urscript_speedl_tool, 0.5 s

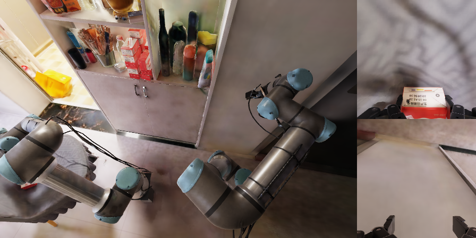R 419 624 559, 0 87 50, -100 -2 3, 87. L -956 1022 270, 12 87 -47, 87 13 48, 61. Camera 1056, 1 83 56, 100 -1 0

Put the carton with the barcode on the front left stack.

speedl(in_tool([0.000, 0.000, 0.000, 0.00, 0.00, 0.00]), a=5) # right
rq_move(1) # right
speedl(in_tool([-0.041, 0.021, -0.174, -0.01, 0.09, -0.21]), a=5) # left
rq_move(193) # left
